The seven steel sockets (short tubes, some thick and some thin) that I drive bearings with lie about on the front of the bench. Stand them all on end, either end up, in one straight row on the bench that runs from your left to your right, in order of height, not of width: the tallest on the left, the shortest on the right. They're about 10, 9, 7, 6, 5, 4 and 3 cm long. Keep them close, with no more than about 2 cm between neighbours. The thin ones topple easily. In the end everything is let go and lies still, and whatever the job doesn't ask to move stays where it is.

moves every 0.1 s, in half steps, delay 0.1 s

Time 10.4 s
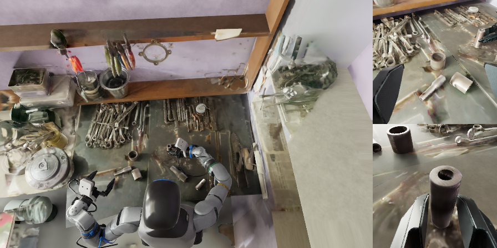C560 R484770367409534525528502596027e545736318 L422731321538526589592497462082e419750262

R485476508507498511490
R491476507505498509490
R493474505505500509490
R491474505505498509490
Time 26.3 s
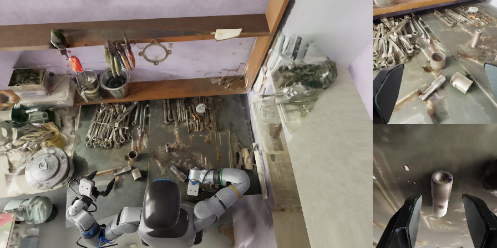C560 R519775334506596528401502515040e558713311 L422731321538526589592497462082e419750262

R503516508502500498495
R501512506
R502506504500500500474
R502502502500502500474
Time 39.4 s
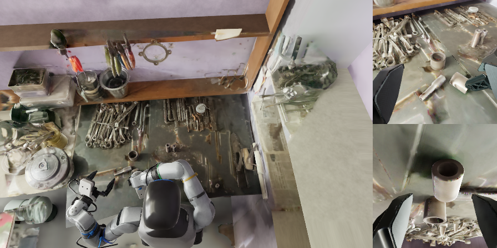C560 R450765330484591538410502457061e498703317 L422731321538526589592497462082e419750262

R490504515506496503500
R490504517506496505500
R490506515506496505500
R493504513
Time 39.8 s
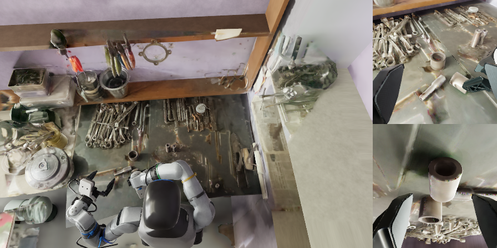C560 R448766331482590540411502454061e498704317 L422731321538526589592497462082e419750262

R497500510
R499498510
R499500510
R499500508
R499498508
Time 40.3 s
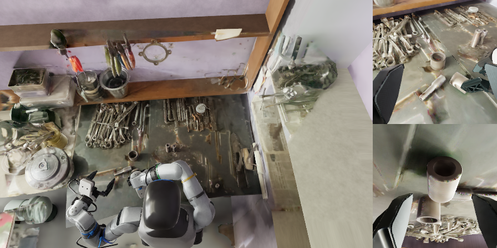C560 R448767331480589540412502452061e497705317 L422731321538526589592497462082e419750262

R499498506
R500498504
hold
hold
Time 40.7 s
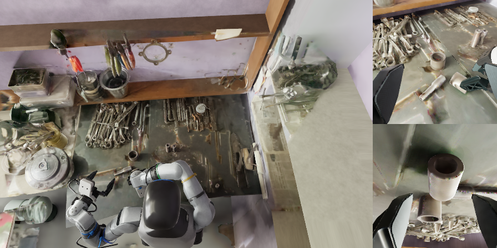C560 R447767332480589541412502453061e497705317 L422731321538526589592497462082e419750262

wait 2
R496512502
R494524503
R493530505500502500500
R493530507
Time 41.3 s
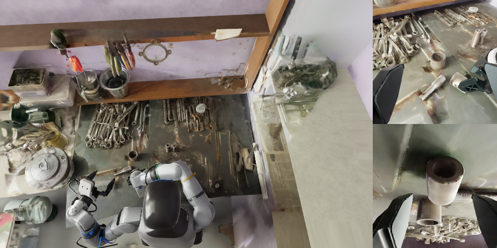C560 R447769332480589541411501454061e497707317 L422731321538526589592497462082e419750262

R493530509
R495530511
R495526510502500498490
R497520508502500498490
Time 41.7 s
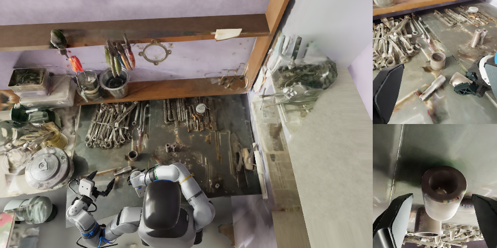C560 R446775334480589541411501455059e495711317 L422731321538526589592497462082e419750262

R498516504500498498495
R500514504
R500508500500498498474
R500504498500498498474
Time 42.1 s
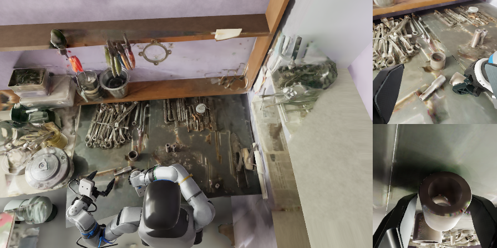C560 R445777335480589541411501455046e494713316 L422731321538526589592497462082e419750262

R500502496500498498487
R500502496500500500488
R500502496500500500488
R500502496
R500492496498500498490
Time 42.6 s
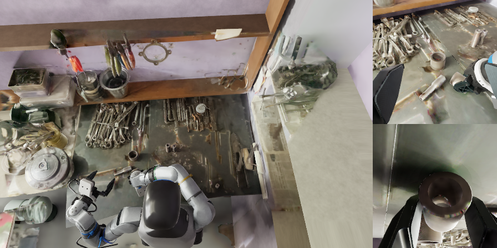C560 R445777335480589541411501455039e494713316 L422731321538526589592497462082e419750262

R500480496496502498490
R505470494492512497490
R504462498490522499490
R510460497486530496490
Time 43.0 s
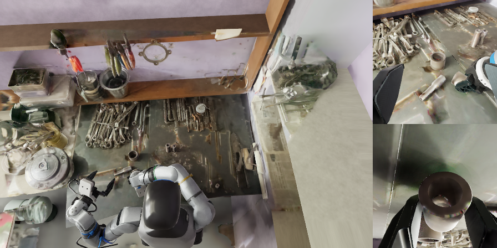C560 R446775334484590539410503457039e494712316 L422731321538526589592497462082e419750262

R515458496484534496490
R521454496482540498490
R525452495480542500490
R527452493478542500490
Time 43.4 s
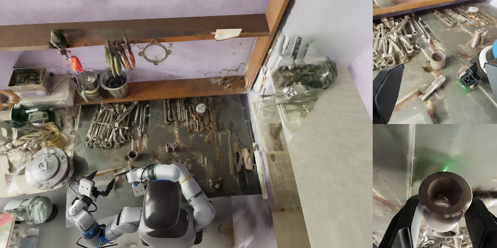C560 R450769333495594533403503475039e495709316 L422731321538526589592497462082e419750262

R530456487478540500490
R530458487478540502490
R533458490477542504490
R533460492477540504490
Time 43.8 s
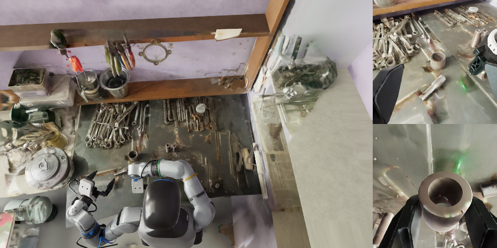C560 R456763332503598521400503500039e499705318 L422731321538526589592497462082e419750262

R535462492475540505490
R537466492475540507490
R539468492475540507490
R539472494475538509490
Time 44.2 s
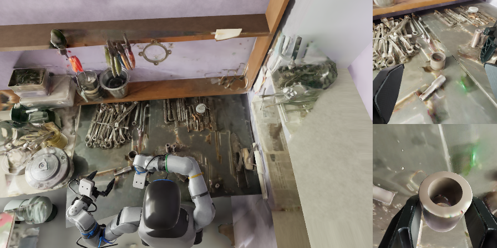C560 R463757332504600507403502525039e506702321 L422731321538526589592497462082e419750262

R536474498477536512490
R538478502476536514490
R538480502476536514490e552484504
R538482506478536516490e552486502
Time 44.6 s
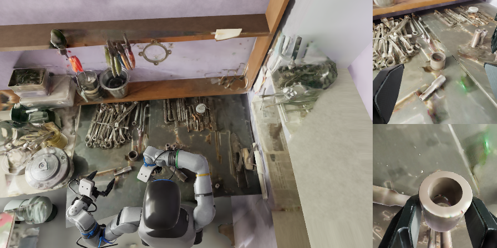C560 R472754334498600493412502547039e516701323 L422731321538526589592497462082e419750262

R537486508478536514490
R537490512480536516490
R536492516480536518490
R534492520482536520490
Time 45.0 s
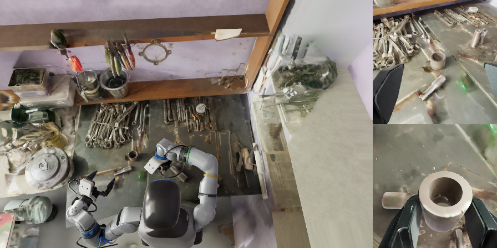C560 R480753336488598482425503566039e526701324 L422731321538526589592497462082e419750262

R530490519483534522490
R528490521485534525490
R525490525487534527490
R521492526489532527490
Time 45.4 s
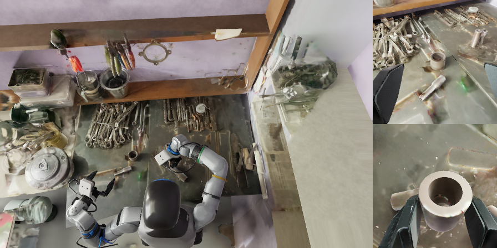C560 R489755340472593476443504582039e536704323 L422731321538526589592497462082e419750262

R521492530491532529490
R519492532493532531490
R518492536493532531490
R514492538495532532490
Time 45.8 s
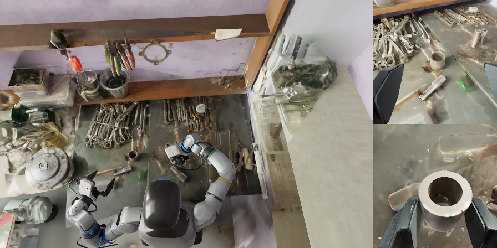C560 R495757345455586477462505592039e544709321 L422731321538526589592497462082e419750262

R514494542496534534490
R513494544500534534490
R511494545502534534490
R507494547504532537490
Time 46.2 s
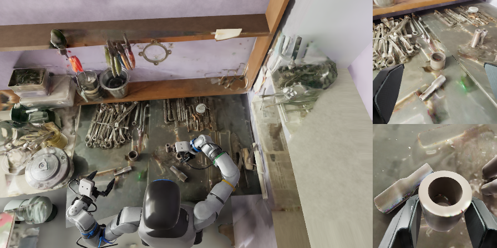C560 R500761351438577485483505598039e549715319 L422731321538526589592497462082e419750262

R505494549504532537490
R503494551506532537490
R498494552508532535490
R495494548510530533490
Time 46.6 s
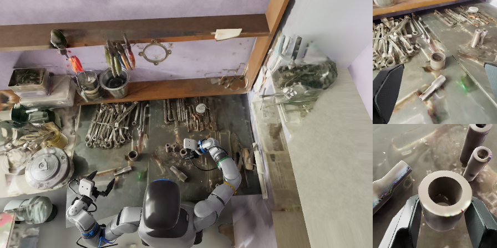C560 R504766358425566499503505600039e552721317 L422731321538526589592497462082e419750262

R493490544511526531490
R490482533512516523490
R489480529512514521490
R487482527510514519490
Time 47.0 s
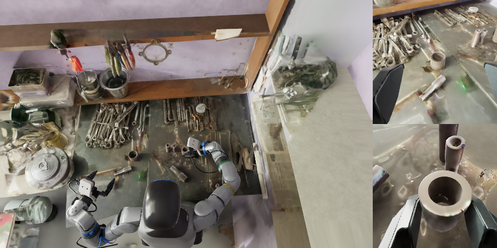C560 R504770363418556512517504598039e552727316 L422731321538526589592497462082e419750262

R487486523508512519490
R488478521508508515490
R488478519509506513490
R486478517509504511490
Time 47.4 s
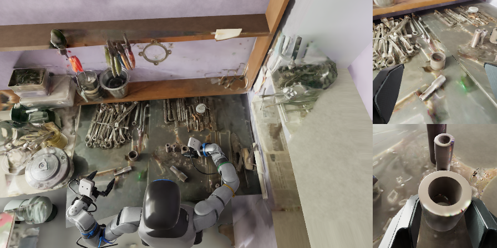C560 R504772365416552518523503597039e552730315 L422731321538526589592497462082e419750262

R484482514507504511490
R486482517507504511490
R486482517507504511490
R488478515507502511490
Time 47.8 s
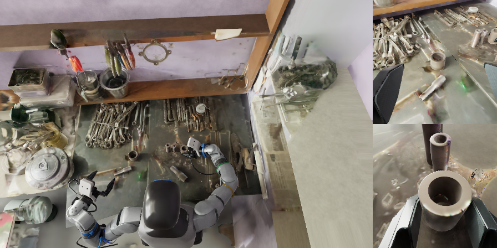C560 R502773366416550520525503597039e551731316 L422731321538526589592497462082e419750262

R491474511507502509490
R491474509507502509490
R491474507507500509490
R489474509505500509490
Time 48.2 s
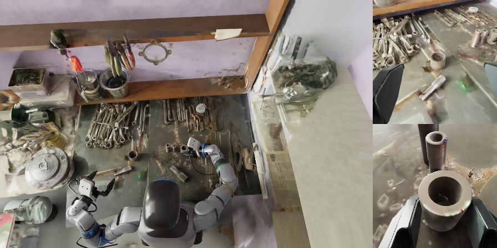C560 R502773367416549522527502596039e550732316 L422731321538526589592497462082e419750262

R493478507505500507490
R495486506
R496490504
R498494502
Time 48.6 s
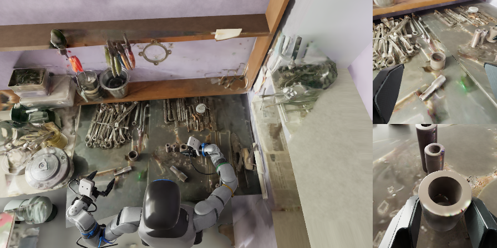C560 R502771367414546523527502596039e550732316 L422731321538526589592497462082e419750262

R498496502
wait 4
R500510498
R500520498
R502522500
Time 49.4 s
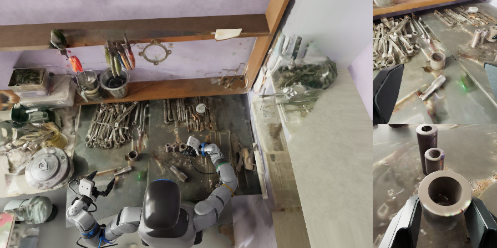C560 R501771368414545523526501597039e550732316 L422731321538526589592497462082e419750262

R506524499
R506522497
R503522494
R503522494
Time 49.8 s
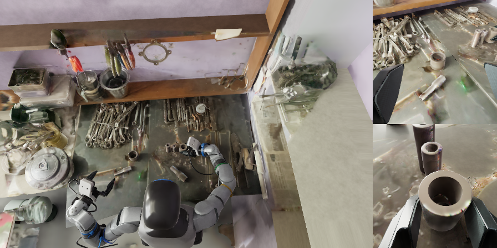C560 R501773368414544524527500596039e549734316 L422731321538526589592497462082e419750262

R505520494
R504518496496500498514
R505514494496498498507
R505514494
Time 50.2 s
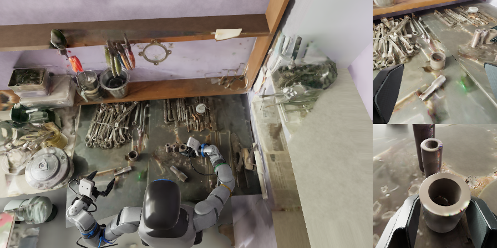C560 R501773368413543524527500596045e548734316 L422731321538526589592497462082e419750262

R505514494
R503514494
R503514494
R504512496
R511504493
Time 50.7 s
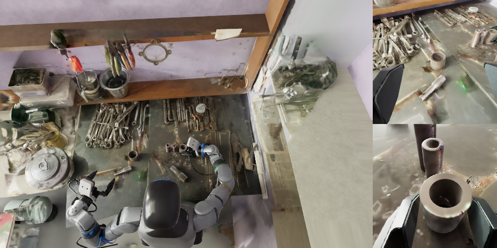C560 R501774368413544523526500597046e548735316 L422731321538526589592497462082e419750262

R519492492
R519484490
R517480490
R517476492
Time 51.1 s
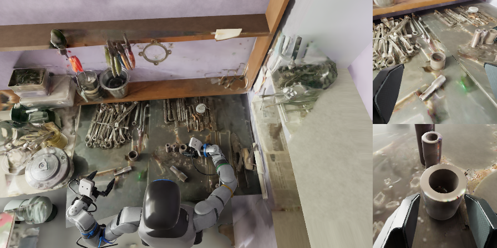C560 R504773367414546523526500596046e550733315 L422731321538526589592497462082e419750262

R517474492
R517474494
R517472494
R511470495
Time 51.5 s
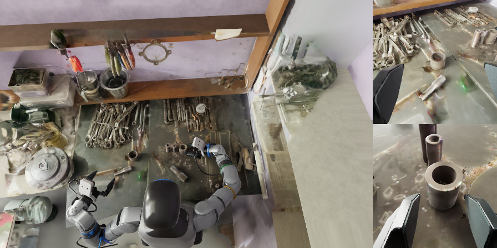C560 R508770366414546523526501596046e554730313 L422731321538526589592497462082e419750262

R507466495
R492464495
R482462496
R470464495
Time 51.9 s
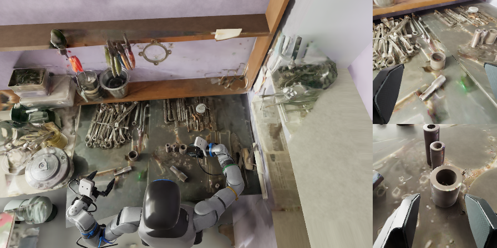C560 R509765364414546522526502597046e556727312 L422731321538526589592497462082e419750262

R466464494
R456462495502502502506
R448460494502502502506
R437464491502500502507
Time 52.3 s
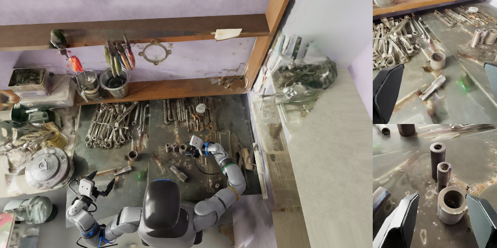C560 R503760363414546522526501597050e557724312 L422731321538526589592497462082e419750262

R431468490e489502511
R425474490502500504505e484510514
R425478490
R427490490502502500506
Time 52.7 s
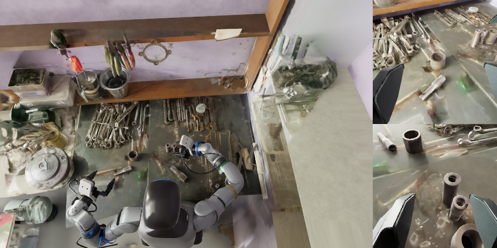C560 R491756361414546522526502597057e554724314 L422731321538526589592497462082e419750262

R423492490
R422496492502504500506
R424502492500508500500
R426506492498514496506
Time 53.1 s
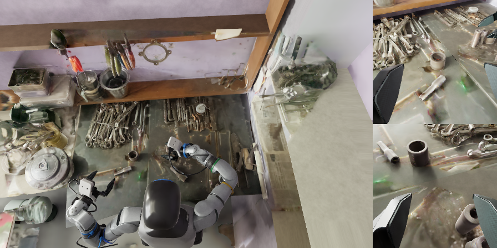C560 R477757359414546524527501596064e548726319 L422731321538526589592497462082e419750262

R426510492499518494500
R428512492497522490500e439522522
R430516492496526485500e430524518
R436508499494530485500
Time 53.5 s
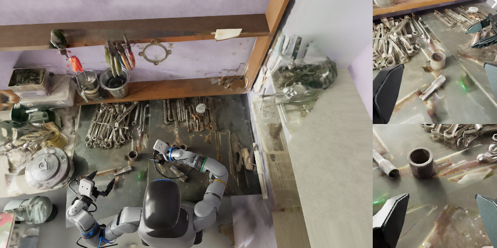C560 R463760357420551531537501593069e538729323 L422731321538526589592497462082e419750262

R445510504492534483500
R453510505492534483500
R457512505492534483500
R477504508495522489500
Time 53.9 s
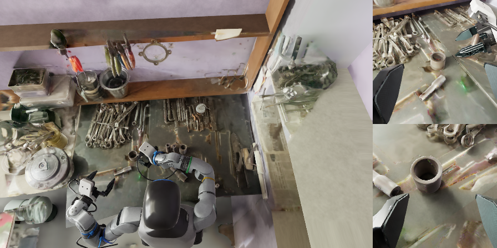C560 R452763356433561542553500585069e524731325 L422731321538526589592497462082e419750262

R481504506493520491500
R481504506493522493500
R480502502494516495500
R487502505494516495500
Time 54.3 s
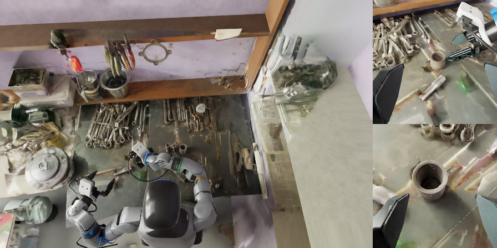C560 R447764356442567547563500578069e515730324 L422731321538526589592497462082e419750262

R486500502495514493500
R482502498494514495500
R490500503496510498500
R492502503498506500500
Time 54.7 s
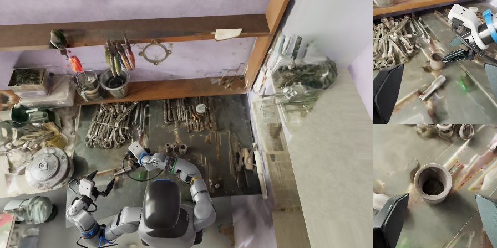C560 R445765356448570549568499573069e509729323 L422731321538526589592497462082e419750262

R490500501e485508492
R486502498e483508490
R490502501502502500500
R492504503
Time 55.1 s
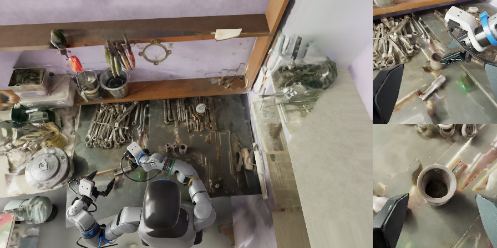C560 R443766356450571549570500571069e507730321 L422731321538526589592497462082e419750262

R492500499
R494496501
R494494499
R494494499
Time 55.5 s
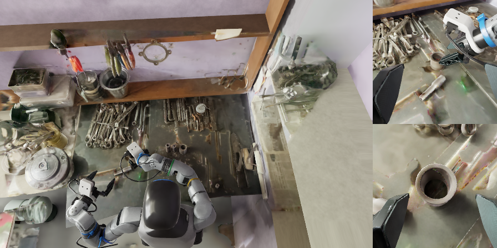C560 R443767356451572550571500570069e505730321 L422731321538526589592497462082e419750262

R494494499
R494494499
R494496499
R496496500
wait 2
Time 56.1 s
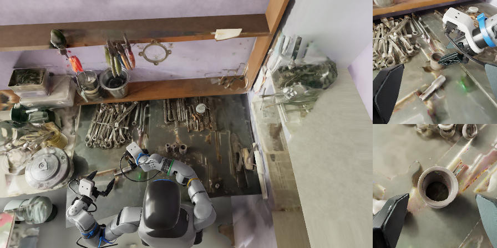C560 R442767356450571550571500570069e505730321 L422731321538526589592497462082e419750262

hold
R496506504 L499506506
R489512505 L498512514502500504500
R487518509 L500518520
R491524509 L498520520504500502500
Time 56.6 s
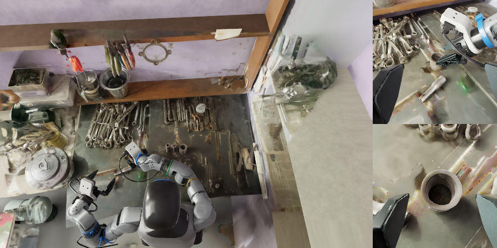C560 R440767356449570550571501571069e504730320 L422732322538526589592498461082e420751262

R493524511 L500520520504500498500e513512491
R495524513 L500518520506500499500e513512489
R496522514500502496490 L506516521506504497500
R500524514500502496490 L504516521504504496500
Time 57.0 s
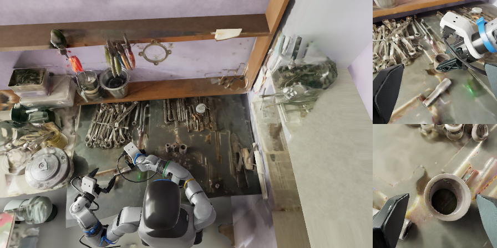C560 R438770357449570550571501571067e500729318 L422736326538523590592499462082e422754262

R503520512500502496495 L502518520
R503518512 L500518520502502500500
R503512508502502498474 L500520522502502502494
R507508507502502498474 L502520522500504502494
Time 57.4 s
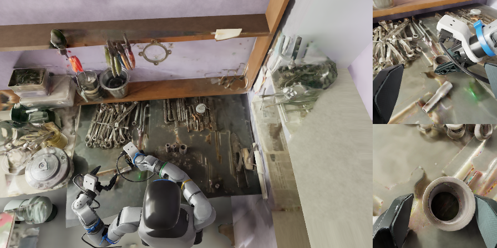C560 R437773359450571550571501570054e497728316 L422739329540521589592498460081e423755263

R504506500500500498487 L502518520498504502494
R502506498500498498490 L502518520496504502500
R504506498500500498490 L504516521496504504495
R502506498500500498490 L504516523495506506500
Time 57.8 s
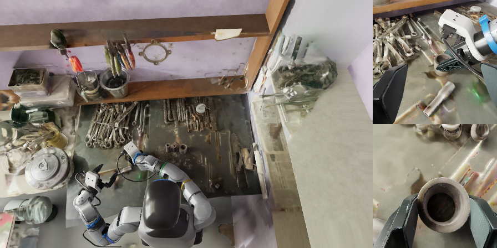C560 R437773359450570551571500570045e497729316 L422742332542523588591497458073e423756264

R504494498502498500490 L504516519493506505495
R508482501506496505490 L502514516493506505500
R504472496507494507490 L502510514493504505500
R504464498511494511490 L502510514495504506500
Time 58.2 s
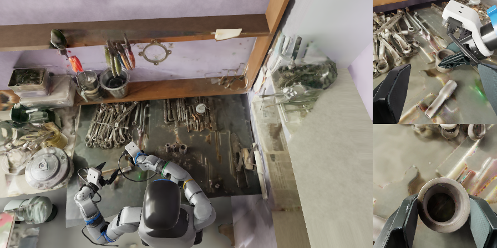C560 R439772360449569551571499571045e500730318 L423745335544527586589497455068e422755266

R505462494513492513490 L504510515493504505500
R508464497512492515490 L504510515493506505500
R508462497512492515490 L504508515491506507494
R510460497512494515490 L502510514491506507494
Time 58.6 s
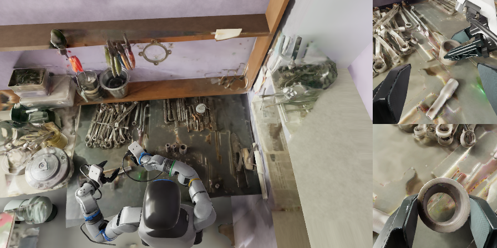C560 R442768359444564552568500573045e508732321 L424747338546532583588497452066e420754268

R512460499514494516490 L502510514491506507500
R512460499512494515490 L504510515491506505500
R514460502512494515490 L504508515491506507500
R514462502510494515490 L504508515491506507500
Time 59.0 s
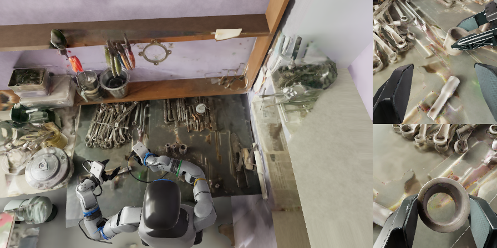C560 R445765359439558554566499575045e515734323 L424749340548538579586497449062e418752270

R516462502510496515490 L504510515489506509493
R516462500510496515490 L504508515489506509493
R516460502510496515490 L505508513489506509500
R518460504510496515490 L505508513489506509500
